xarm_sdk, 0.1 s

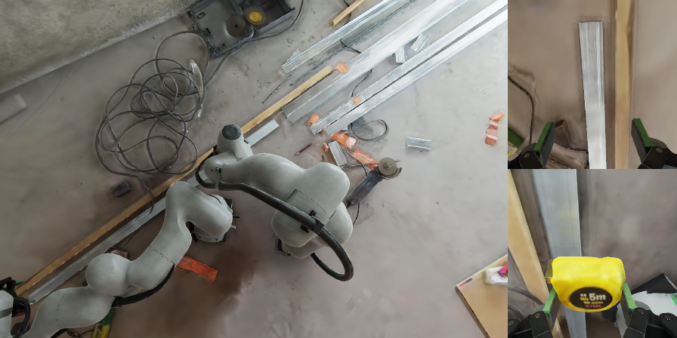R 210 186 92, -20 16 -97, -68 -73 2, 71. L -440 875 174, -7 7 -99, 70 71 0, 90. Camera 21 14 1303, 16 2 -99, 15 -99 0
right.set_servo_cartesian([209.8, 186.2, 92.5, 179.0, 14.9, -42.9])
right.set_gripper_position(661)
left.set_servo_cartesian([-440.4, 875.0, 173.9, 179.9, -5.8, 135.5])
left.set_gripper_position(846)

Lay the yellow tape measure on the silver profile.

right.set_servo_cartesian([207.5, 229.9, 77.9, 179.7, 14.9, -44.7])
right.set_gripper_position(445)
left.set_gripper_position(849)
